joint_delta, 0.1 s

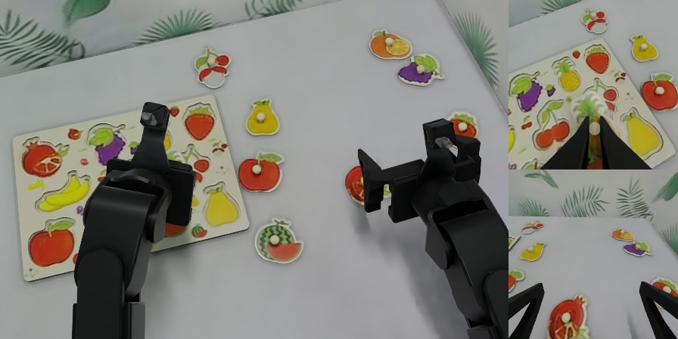R joints 3 6 -2 -105 -4 1 32, 449 -238 81, 94 -1 -34, 0 -100 3, 99. L joints 19 0 -15 88 9 -12 -61, 513 53 63, 63 -34 -70, -48 -88 -1, 10. Camera 118 59 759, 46 -14 -88, -29 -96 0

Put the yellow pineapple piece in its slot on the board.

R500500500500500500500499 L557505488420511511517490
